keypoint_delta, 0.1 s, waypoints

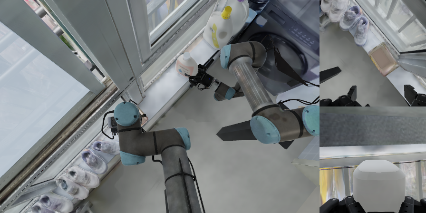R 185 1280 469, -84 1 53, -53 -7 -84, 69. L -108 935 89, -2 100 0, -14 0 99, 88. Camera 1364, 0 98 17, 100 0 0

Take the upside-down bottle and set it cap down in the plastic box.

R487445471475480461520513530 L500499501500500499500500499
